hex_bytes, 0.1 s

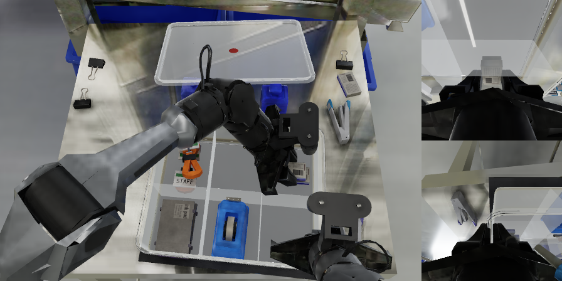R 139 639 181, 6 83 56, -99 0 11, 3. L 103 668 314, 49 87 -7, 12 1 99, 29. Camera 705, -5 87 49, 100 5 0

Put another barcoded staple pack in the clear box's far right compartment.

800800800800800800FFF8057FE803800800800C3D
